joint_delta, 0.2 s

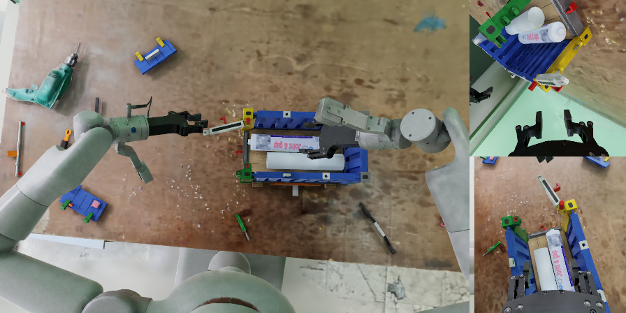R joints 129 49 -126 -88 75 24 67, 432 -112 305, -3 68 -73, 100 -5 -8, 55. L joints -91 75 92 -105 57 -44 11, 441 151 250, 34 -80 -49, 47 60 -65, 31. Camera 265 32 1150, 12 2 -99, 16 -99 0

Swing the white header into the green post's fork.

L478464490509575471523499
